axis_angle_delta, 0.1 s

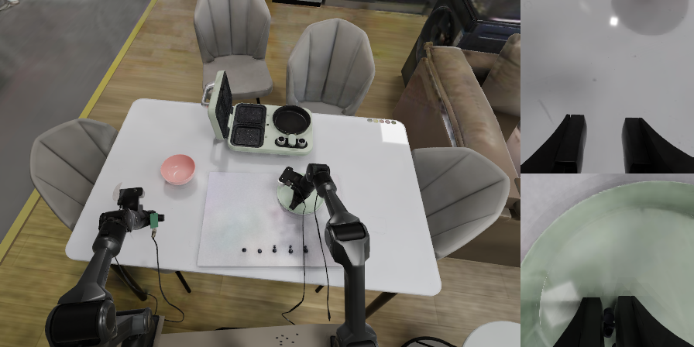R 486 -138 24, 10 20 -97, 90 -44 1, 7. L 292 347 143, 47 9 -88, 17 -98 -1, 24. Camera -99 -29 1029, 56 3 -83, 9 -100 3

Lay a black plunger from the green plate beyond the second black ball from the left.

right position: -0.1 0.1 1.2; rotation: -0.06 1.00 0.00 0.4; gripper: 0.2
left position: 0.0 0.0 0.0; rotation: -0.85 -0.52 0.12 0.1; gripper: 2.3
